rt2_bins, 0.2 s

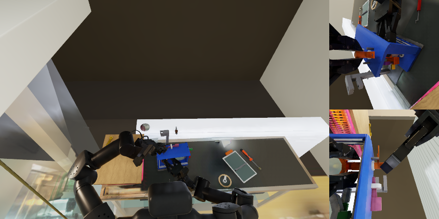R 467 -13 127, 80 58 11, 59 -81 0, 30. L 473 -14 213, 42 -57 -70, 81 59 0, 18. Camera -85 24 1179, 68 -4 -73, -3 -100 2

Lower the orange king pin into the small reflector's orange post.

0 121 123 128 128 128 128 178 128 128 128 128 128 128 255
